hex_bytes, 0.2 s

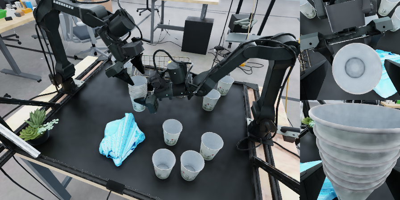R -43 451 536, -92 33 20, 21 -1 98, 72. L -50 368 541, 53 81 -25, -43 0 -90, 79. Camera 593, 0 67 74, 100 0 0

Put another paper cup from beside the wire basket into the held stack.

80080080080080080020879978D6EC7FC8077FC000
